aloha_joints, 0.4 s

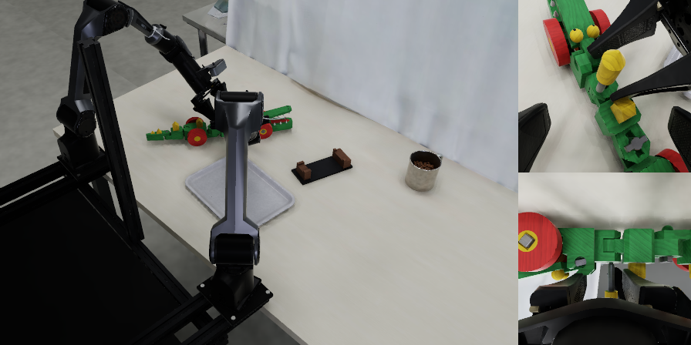R joints 28 130 -69 -17 -33 10, 390 116 68, 53 73 -42, -81 59 -1, 43. L joints 2 114 -60 -63 50 107, 372 164 76, 18 -67 -72, -88 -44 20, 99. Camera -424 -796 967, 52 52 -68, 71 -70 0
[0.037, 1.987, -1.055, -1.093, 0.871, 1.874, 1.00, 0.480, 2.267, -1.211, -0.303, -0.575, 0.177, 0.43]

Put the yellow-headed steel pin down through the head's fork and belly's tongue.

[0.037, 1.987, -1.055, -1.093, 0.871, 1.874, 1.00, 0.487, 2.255, -1.214, -0.308, -0.586, 0.179, 0.44]
